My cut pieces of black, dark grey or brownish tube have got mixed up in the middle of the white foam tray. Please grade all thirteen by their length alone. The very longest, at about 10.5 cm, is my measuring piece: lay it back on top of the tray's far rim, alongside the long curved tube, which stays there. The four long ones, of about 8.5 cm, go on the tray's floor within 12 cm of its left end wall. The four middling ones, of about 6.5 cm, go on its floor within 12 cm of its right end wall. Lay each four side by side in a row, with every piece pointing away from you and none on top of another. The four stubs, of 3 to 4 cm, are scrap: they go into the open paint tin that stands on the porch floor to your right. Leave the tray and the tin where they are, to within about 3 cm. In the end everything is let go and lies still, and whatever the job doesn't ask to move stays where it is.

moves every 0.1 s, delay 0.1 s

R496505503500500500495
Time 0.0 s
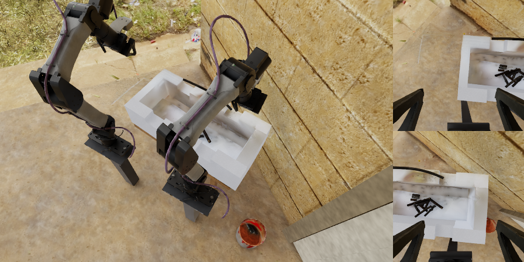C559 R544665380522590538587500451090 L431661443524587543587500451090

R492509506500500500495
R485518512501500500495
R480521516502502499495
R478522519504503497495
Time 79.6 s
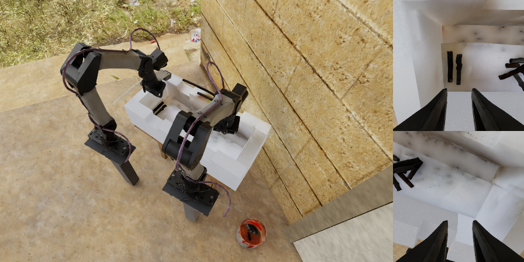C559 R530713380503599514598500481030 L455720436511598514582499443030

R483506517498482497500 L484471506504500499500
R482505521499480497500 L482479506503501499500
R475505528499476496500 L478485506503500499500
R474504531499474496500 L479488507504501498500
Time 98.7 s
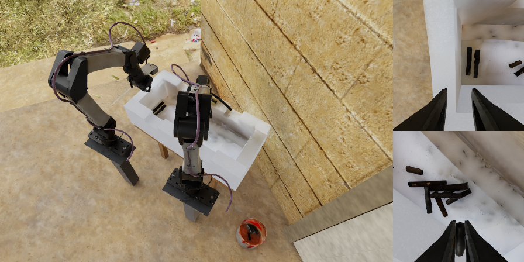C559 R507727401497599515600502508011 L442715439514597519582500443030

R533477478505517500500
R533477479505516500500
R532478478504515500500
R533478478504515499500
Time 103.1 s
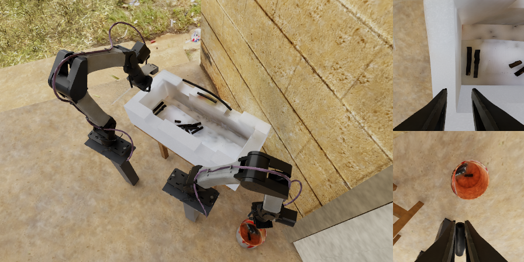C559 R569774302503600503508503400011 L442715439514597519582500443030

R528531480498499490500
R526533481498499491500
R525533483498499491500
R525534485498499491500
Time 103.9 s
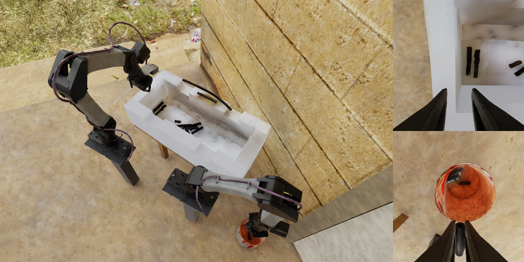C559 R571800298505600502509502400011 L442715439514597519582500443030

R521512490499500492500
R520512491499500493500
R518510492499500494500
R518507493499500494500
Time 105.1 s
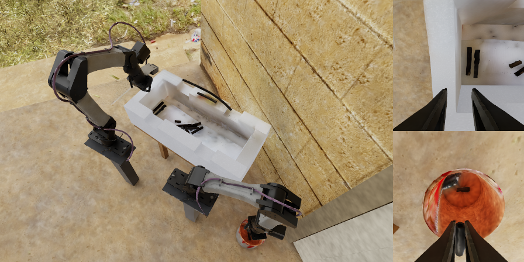C559 R572811297507600502509501400011 L442715439514597519582500443030

R515497494500500495500
R514497494500500495500
R512497495500500495500
R508498497500500497500
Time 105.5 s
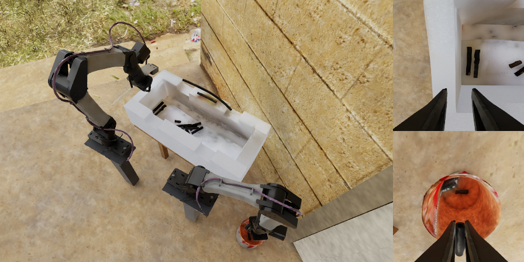C559 R574811296509600501509501400011 L442715439514597519582500443030

R506498499
R504498500
R503499500
hold
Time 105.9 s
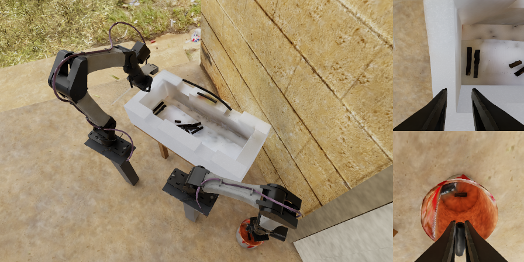C559 R575810296511599502509501400011 L442715439514597519582500443030

hold
R501504500
R502509500
R501515500
R498520501
R495521502
R496521502
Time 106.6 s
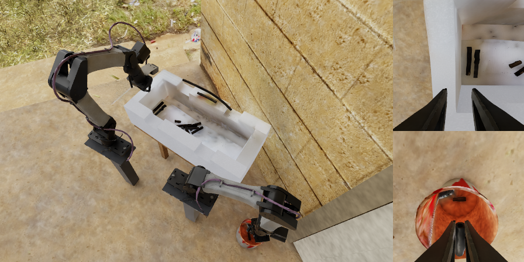C559 R577814295512599501509500400011 L442715439514597519582500443030

R497519501
R498518501
R497517501
R497517501
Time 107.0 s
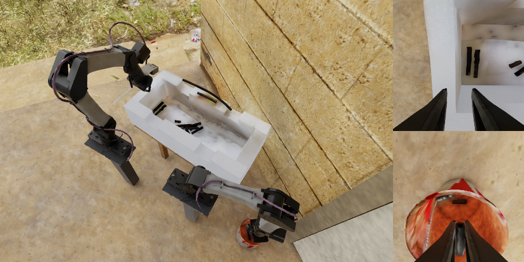C559 R577820295512599501509500400011 L442715439514597519582500443030

R496516501
R496515502
R495514502
R496514502
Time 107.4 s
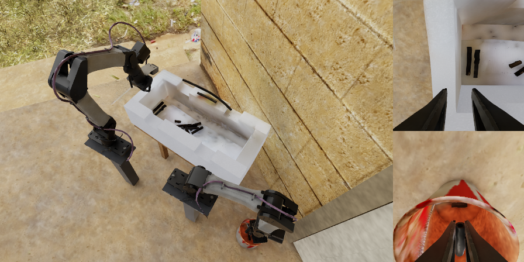C559 R577824295512599501509500400011 L442715439514597519582500443030

R496513502
R496513501
R495512502
R495511502
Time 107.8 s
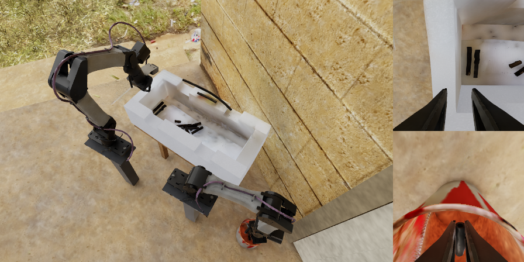C559 R577827295512599501509500400011 L442715439514597519582500443030

R495510502
R495509502
R495509502
R495508502
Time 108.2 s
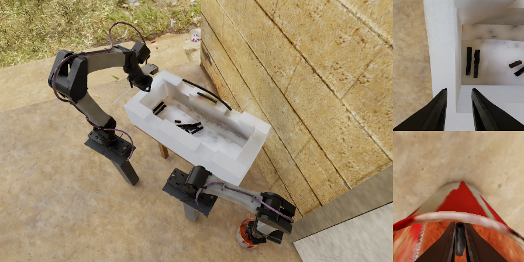C559 R577830295512599501509500400011 L442715439514597519582500443030

R495508502
R495506502
R495505502
R494505502
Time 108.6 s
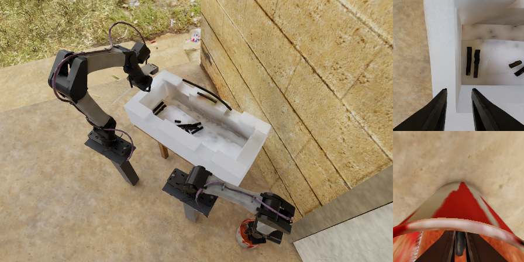C559 R578831295512599501509500400011 L442715439514597519582500443030

R494505502500500501515
R495505502500500501515
R495504502500500501509
R497502501
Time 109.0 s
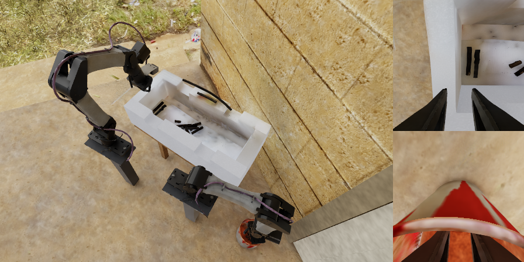C559 R577832295512599501509500400024 L442715439514597519582500443030

hold
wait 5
R499493500 L499496500
R499486500 L498491501
R500472500 L494489504
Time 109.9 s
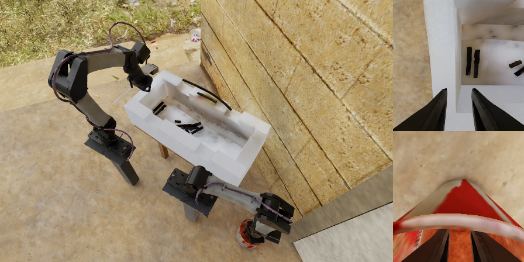C559 R575832296511599502509501400025 L442715439513597519582500443030

R509456496 L490488508
R520449491498500496500 L489490508
R526445489497500494500 L490493507
R520446492498500496500 L492494506500503500500
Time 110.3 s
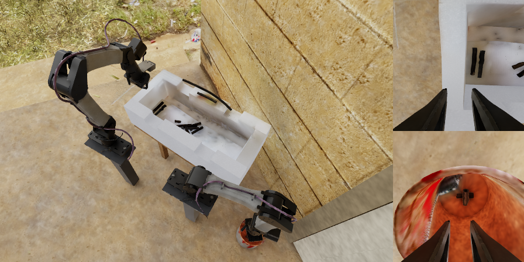C559 R573823297509600502509502400025 L439713442513597520584500445030

R510447495 L493495507500503500500
R508460496 L496496505500503500500
R507459497 L496498505500503499500
R506456497 L495500504
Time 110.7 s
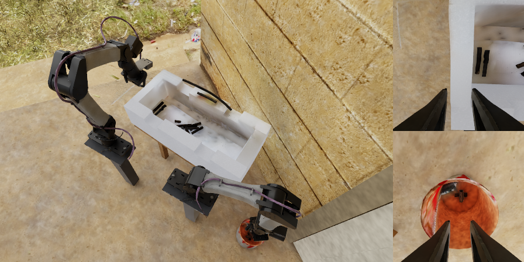C559 R575810296512599501509500400025 L436712444512597520583501445030

R503448498 L493501506
R507457497 L496501505
R508456498499500498526 L498502504
R503456501500500500526 L499503504
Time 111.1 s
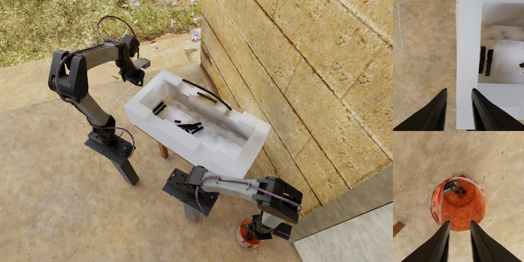C559 R576798295512599501509500400031 L433712445513597520583501445030

R499450505500500501514 L498504506
R503458503 L498504505
R504457505 L500504505
R500458508 L501505505
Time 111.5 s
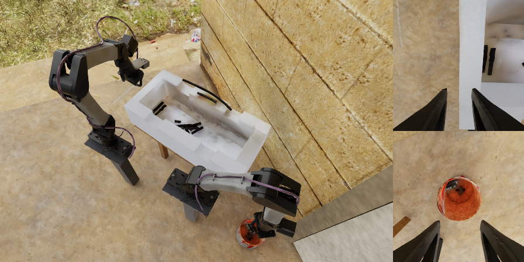C559 R577786296513599501510500400050 L432713445512597519583500444030

R496452511 L501506505
R499459508 L501506504
R499459509 L502507502
R495459512500500502500 L502507501
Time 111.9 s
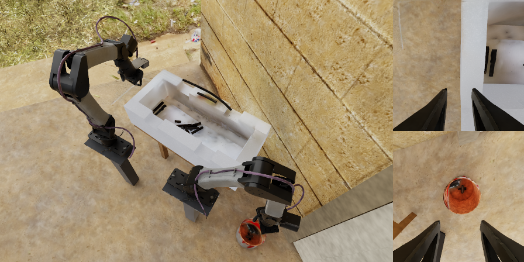C559 R577774299514599501511500401050 L432713446513597520583501444030

R492454516 L502508501
R495461512 L501509500
R495462514499498501500 L501509499
R490463517499496502500 L501509499
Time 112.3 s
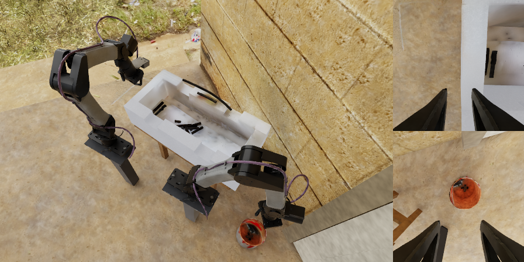C559 R577763303514599502513500401050 L432713447513597521583501444030

R488458521499494503500 L501510498
R492464516499495502500 L501510498
R493464516499494502500 L501509498
R490464519499491502500 L501508498
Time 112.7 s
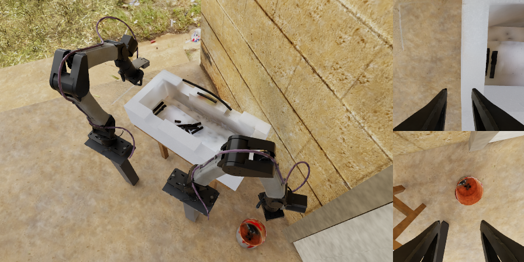C559 R576753309513599502520500402050 L432714447513597521583501444030

R490458524498489502500 L501508498
R494463518498490500500 L501507498
R494464518498490501500 L500504499
R493463518498489502500
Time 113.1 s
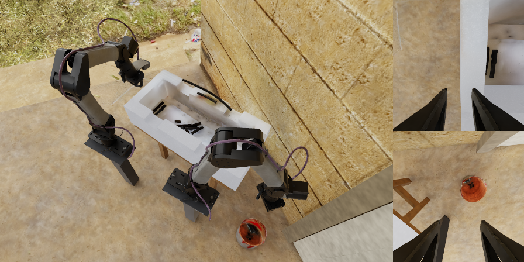C559 R574744316511599503529500404050 L432715446513597519582500443030

R494456523498487501500
R497461517498490499500
R495461517498490499500
R491463519498489501500
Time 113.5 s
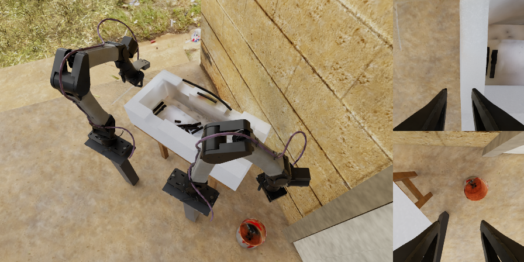C559 R573734322510599503540499408050 L432716447514597519582500443030

R490458525498487501500
R494463519498490500500
R490465519498490499500
R485467522498489500500
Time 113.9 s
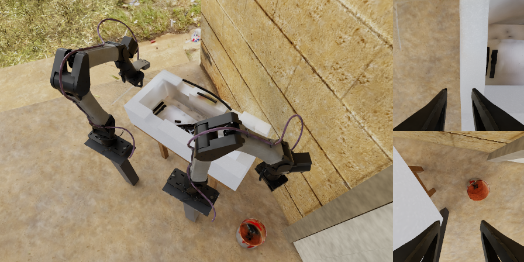C559 R572726330509600504551499414050 L432716447514597519582500443030

R482464528498487500500
R481464531498487499500
R478469531498488499500
R475474530498489500500
